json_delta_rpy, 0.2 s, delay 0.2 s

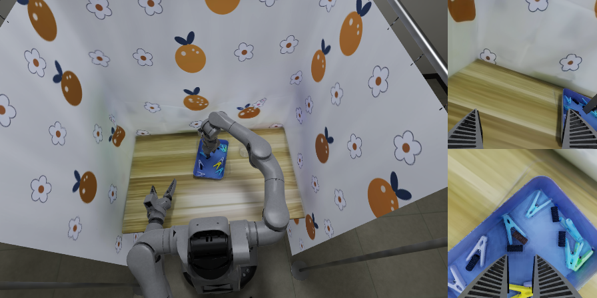R 557 1 65, 11 5 -99, 59 -81 2, 35. L 345 253 153, 92 -3 -40, 11 -95 31, 119. Camera -146 -44 1385, 48 -3 -88, -8 -100 -1

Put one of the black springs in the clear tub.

{"right": {"position": {"x": 0.5, "y": 2.8, "z": -3.3}, "rotation": {"roll": -0.1, "pitch": 0.1, "yaw": 0.0}, "grip": 0.30}}
